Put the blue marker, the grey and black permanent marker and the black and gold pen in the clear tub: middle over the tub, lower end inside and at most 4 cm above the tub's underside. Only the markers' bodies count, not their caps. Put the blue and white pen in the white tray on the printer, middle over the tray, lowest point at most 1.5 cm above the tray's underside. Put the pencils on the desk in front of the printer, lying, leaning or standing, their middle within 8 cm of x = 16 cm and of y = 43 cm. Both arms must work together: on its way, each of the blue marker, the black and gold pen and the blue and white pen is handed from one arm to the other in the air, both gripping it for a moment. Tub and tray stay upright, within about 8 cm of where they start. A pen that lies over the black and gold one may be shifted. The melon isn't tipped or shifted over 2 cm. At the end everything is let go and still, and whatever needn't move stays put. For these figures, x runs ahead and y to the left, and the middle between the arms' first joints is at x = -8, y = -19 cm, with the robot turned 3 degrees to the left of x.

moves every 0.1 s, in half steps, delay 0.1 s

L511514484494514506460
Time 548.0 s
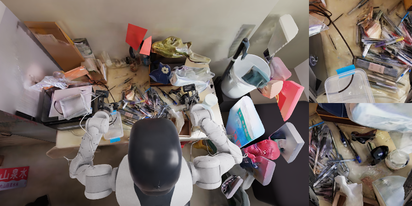C570 R550742356481554582597501523121e611750260 L432741346506558581600499493120e394751241

L522528467490528514460
L531544448483544518460e444452464
L540556432476556522475e431434465
L534562427478558528487
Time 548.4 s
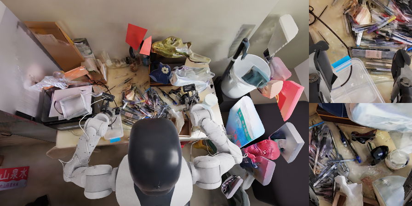C570 R550742356481554582597501523121e611750260 L439748338521567571594506467072e388746237

L541564427480560524495
L544564427482558523500e456440494
L542564428483556525500e457434510
L539564426482556528500
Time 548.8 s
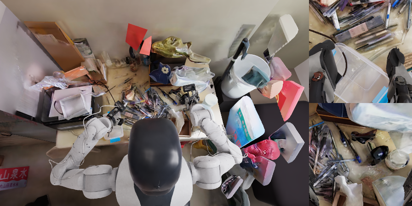C570 R550742356481554582597501523121e611750260 L449761322534581549569514429064e380736235

L543562426484556527500
L547560428485556526500e503492546
L550558429485556526500e509498556
L544560427488554529500
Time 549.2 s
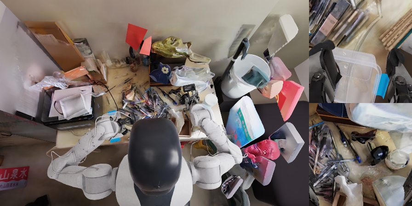C570 R550742356481554582597501523121e611750260 L457774306532592524531514406063e378733241

L548560430491554527500
L546550438495546522500e515486569
L534542448497538521500e510472569
L524528463500528514500
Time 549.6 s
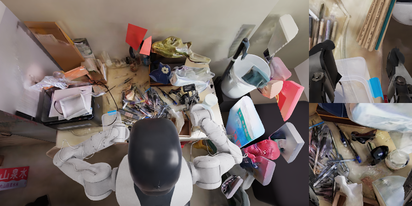C570 R550742356481554582597501523121e611750260 L466786293520598510495511401063e382733253

L516520476501520509500
L509510487499510503500
L504504495e499492510
Le500492507
